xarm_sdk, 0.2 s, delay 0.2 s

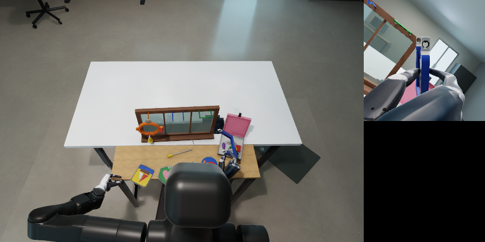R 397 -186 218, 94 10 32, -12 -79 60, 13, tips 1 94 166, 1 131 180, -12 97 120, -32 101 120, -51 103 118. L 299 371 44, 29 -76 -58, 67 59 -45, 25, tips -13 110 155, -14 159 161, 5 116 106, 20 117 104, 41 119 104. Camera -81 41 1200, 56 1 -83, 3 -100 1
right.set_servo_cartesian([397.2, -186.2, 218.5, 62.2, -46.8, 117.3])
right.set_gripper_position(121)
right.move_thumb(1.2, 93.8, 166.3)
right.move_index(1.3, 131.1, 179.6)
right.move_middle(-12.0, 96.7, 120.1)
right.move_ring(-32.1, 100.8, 119.7)
right.move_little(-50.6, 103.1, 118.4)
left.set_servo_cartesian([298.9, 371.0, 44.0, -142.1, 42.8, 159.4])
left.set_gripper_position(236)
left.move_thumb(-13.2, 110.3, 155.4)
left.move_index(-13.6, 159.4, 161.1)
left.move_middle(4.8, 115.9, 106.4)
left.move_ring(20.2, 116.6, 103.6)
left.move_little(41.1, 119.2, 104.4)

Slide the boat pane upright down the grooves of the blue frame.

right.set_servo_cartesian([397.2, -186.2, 218.5, 62.3, -46.8, 117.2])
right.set_gripper_position(0)
right.move_thumb(1.4, 93.3, 166.5)
right.move_index(1.3, 131.0, 179.6)
left.set_servo_cartesian([290.5, 362.6, 33.2, -125.6, 38.5, 181.4])
left.set_gripper_position(298)
left.move_thumb(-13.2, 110.8, 155.2)
left.move_index(-13.5, 158.6, 161.0)
left.move_middle(4.7, 115.9, 106.2)
